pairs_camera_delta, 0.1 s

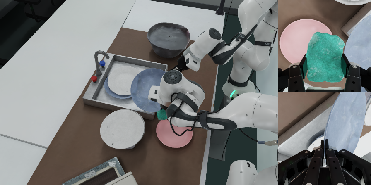R 164 -80 1314, -52 55 65, -64 26 -73, 4. L 133 104 1201, 2 47 88, -48 -77 42, 57. Camera 1192, 0 -63 -77

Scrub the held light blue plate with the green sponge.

R: position x=+29 y=-4 z=-25 rotation rx=-5.0 ry=-2.7 rz=-2.3 grip=-4 | L: position x=-16 y=-53 z=-5 rotation rx=+6.6 ry=+2.5 rz=-2.1 grip=-40
